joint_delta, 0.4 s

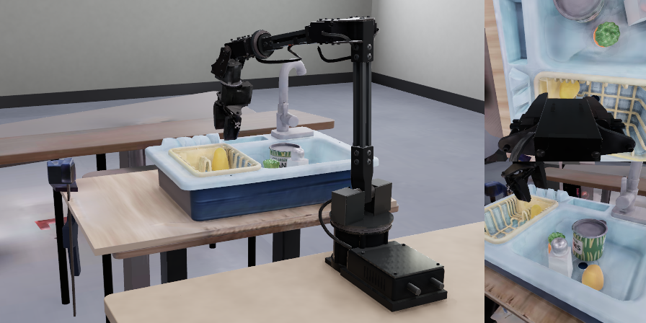R joints 15 3 9 -6 64 108, 349 81 137, 25 0 -97, -97 2 -25, 40. Camera -860 599 450, 87 -40 -28, -42 -91 0

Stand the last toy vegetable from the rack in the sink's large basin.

R507513508497484508501
